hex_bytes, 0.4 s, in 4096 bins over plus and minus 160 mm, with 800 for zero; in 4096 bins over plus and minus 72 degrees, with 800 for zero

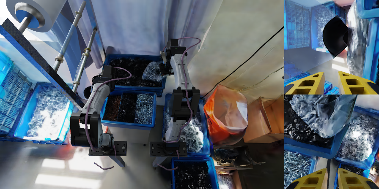R 150 733 560, -6 96 26, 98 0 20, 13. L -255 776 467, -57 75 33, 80 60 2, 16. Camera 926, 1 87 50, 100 -1 0

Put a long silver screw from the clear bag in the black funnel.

A64726B88839772748E1B6CF7792EB653939778D19
